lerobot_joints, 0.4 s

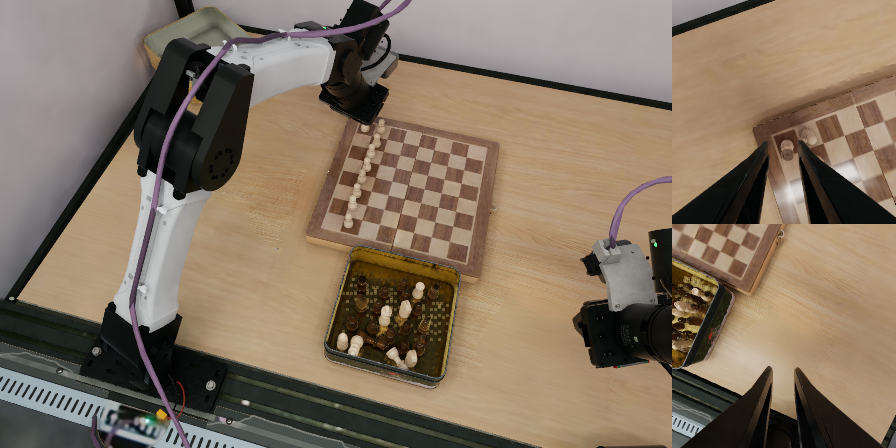R joints 17 47 44 -63 -4 -7, 176 -241 134, 37 17 -91, 42 -91 0, 20. L joints -19 128 103 -36 1 0, 515 126 67, 46 -15 -87, -33 -95 0, 27. Camera -119 6 725, 51 14 -85, 27 -96 0
{"right_j1.pos": 17.0, "right_j2.pos": 47.2, "right_j3.pos": 43.6, "right_j4.pos": -62.6, "right_j5.pos": -3.5, "right_j6.pos": -7.0, "right_grip.pos": 23, "left_j1.pos": -18.8, "left_j2.pos": 128.5, "left_j3.pos": 102.8, "left_j4.pos": -36.2, "left_j5.pos": 0.6, "left_j6.pos": -0.2, "left_grip.pos": 31}

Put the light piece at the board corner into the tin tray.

{"right_j1.pos": 17.0, "right_j2.pos": 47.2, "right_j3.pos": 43.6, "right_j4.pos": -62.6, "right_j5.pos": -3.5, "right_j6.pos": -7.0, "right_grip.pos": 23, "left_j1.pos": -19.0, "left_j2.pos": 129.4, "left_j3.pos": 101.6, "left_j4.pos": -35.8, "left_j5.pos": 0.7, "left_j6.pos": -0.1, "left_grip.pos": 31}
